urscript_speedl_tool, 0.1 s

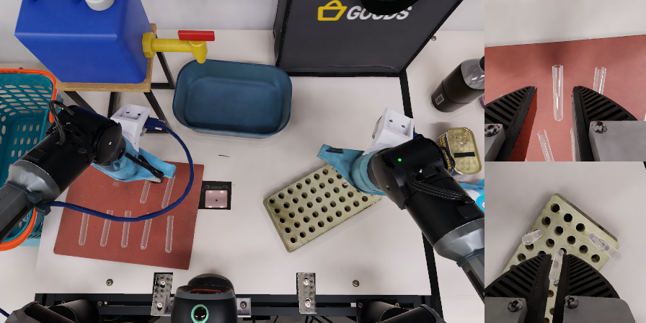R 210 605 147, 7 97 21, 90 3 -44, 9. L -196 652 160, 1 100 3, 98 0 -19, 31. Camera 849, 0 96 28, 100 0 0

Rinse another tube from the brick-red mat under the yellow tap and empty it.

speedl(in_tool([0.000, 0.000, 0.000, 0.01, -0.01, -0.02]), a=5) # right
rq_move(255) # right
speedl(in_tool([0.000, 0.005, -0.001, 0.00, 0.00, 0.00]), a=5) # left
rq_move(170) # left
